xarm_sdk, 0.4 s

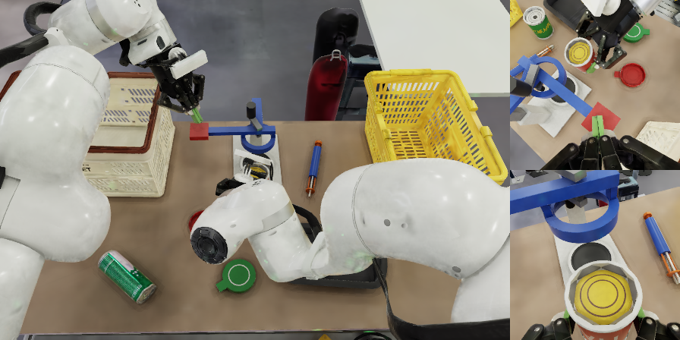R 489 -25 74, 74 -24 -63, -31 -95 1, 68. L 588 111 211, -40 -41 -82, -72 69 1, 0. Camera -10 -4 864, 57 -2 -82, -2 -100 2
right.set_servo_cartesian([489.3, -24.9, 73.9, 179.0, -50.9, -17.0])
right.set_gripper_position(660)
left.set_servo_cartesian([588.2, 110.7, 210.9, 179.6, -35.1, -133.5])
left.set_gripper_position(0)

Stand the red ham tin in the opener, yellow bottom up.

right.set_servo_cartesian([502.3, -29.5, 69.0, 179.9, -64.2, -3.7])
right.set_gripper_position(267)
left.set_servo_cartesian([588.3, 110.7, 211.2, 179.6, -35.1, -133.5])
left.set_gripper_position(3)
